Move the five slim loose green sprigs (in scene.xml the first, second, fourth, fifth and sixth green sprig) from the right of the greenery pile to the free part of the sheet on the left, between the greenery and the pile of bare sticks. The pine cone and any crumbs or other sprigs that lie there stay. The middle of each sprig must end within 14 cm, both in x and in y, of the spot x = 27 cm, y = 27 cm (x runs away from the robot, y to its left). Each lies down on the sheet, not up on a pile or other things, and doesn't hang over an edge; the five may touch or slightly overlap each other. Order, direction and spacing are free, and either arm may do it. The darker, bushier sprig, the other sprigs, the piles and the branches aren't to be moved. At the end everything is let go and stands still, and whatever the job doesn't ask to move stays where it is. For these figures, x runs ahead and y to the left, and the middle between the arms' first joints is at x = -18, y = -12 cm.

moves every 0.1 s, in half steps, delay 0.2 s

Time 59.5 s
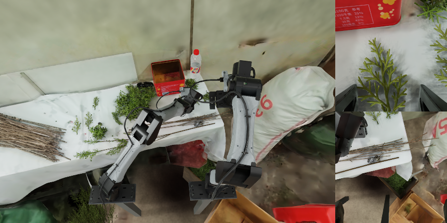C555 R547660364498589546600502501098 L513734422496568573600502504062

L500506498
L500506498
L498506499
L498506499
L498506499
L498506499
L498506499
L500506498
L500506498
L498506499
L500506498
L500506498
L500506498500502500460
L500506498500502500460
L495506497499500502460
L497506495499500502466
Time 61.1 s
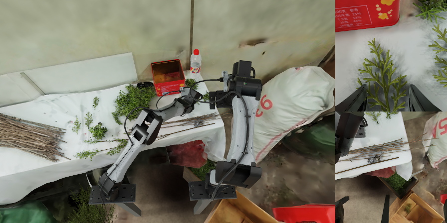C555 R547660364498589546600502501098 L513734422497568573600501503039

L497506497498500500466
L497506497498500500466
L500476500509500494490
L503444505519500487490
L496404499521500486490
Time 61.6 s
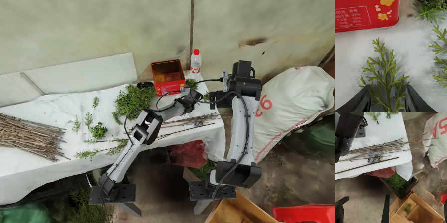C555 R547660364498589546600502501098 L513734423497567574600501503035

L488366495521500486490
L465342478519498487490
L477344489521498484490
L493354506523498484490
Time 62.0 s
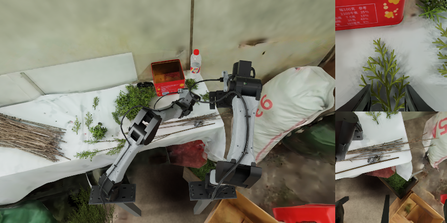C555 R547660364498589546600502501098 L511733420499565576600499502035

L483354496523498484490
L461374485517498487490
L451372488517498487490
L460368504523498484490
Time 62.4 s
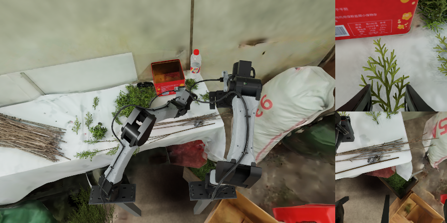C555 R547660364498589546600502501098 L504725415499564577600499502035

L469378506521500484490
L478394502517500487490
L485402504515500488490
L489402507517500487490
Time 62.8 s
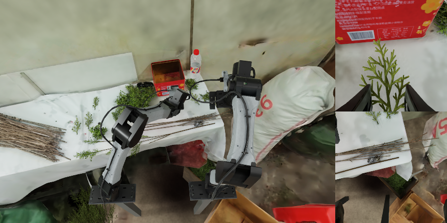C555 R547660364498589546600502501098 L497719414500562578600497503035

L490402509519500487490
L490400511519500487490
L490400511517500487490
L490400511517500487490
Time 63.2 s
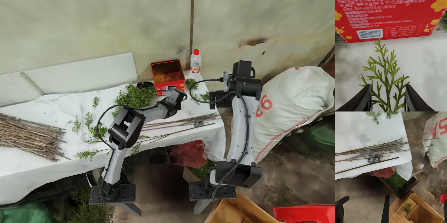C555 R547660364498589546600502501098 L494719413500563578600497503035

L494402510519500487490
L501404510519500487490
L504406509519500487490
L506408509517500487490
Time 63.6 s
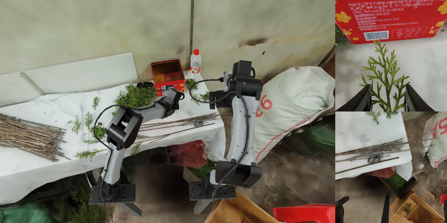C555 R547660364498589546600502501098 L492718414500563578600497503035

L506406509518498489490
L507404511517498487490
L507412511518498489490
L504432509515498492490
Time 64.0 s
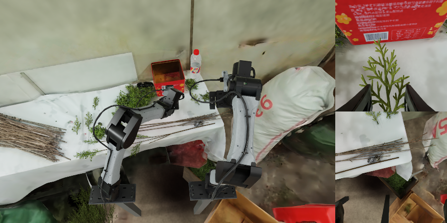C555 R547660364498589546600502501098 L492716413501562578600495502035

L504458507509498496490
L503480505
L503490505
L503492503
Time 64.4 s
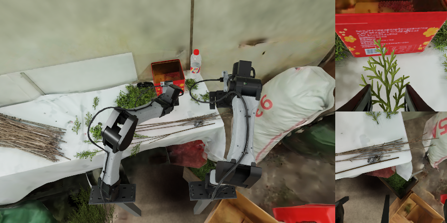C555 R547660364498589546600502501098 L492708414503558582600491502035

hold
hold
hold
hold
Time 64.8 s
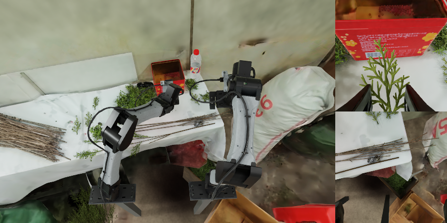C555 R547660364498589546600502501098 L492706415503556583600491503035

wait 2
L471498499
L442490498
L445492495
L431498495
L429510489494508501490
L420522485491510504490
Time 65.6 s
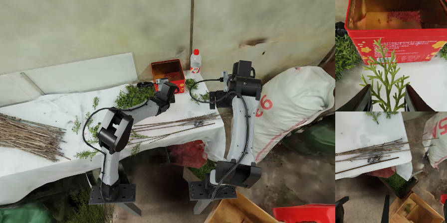C555 R547660364498589546600502501098 L485702416501554584599490505035

L415520489491510504490
L419516490490512502490
L425518490490512502490
L424518493492512502490
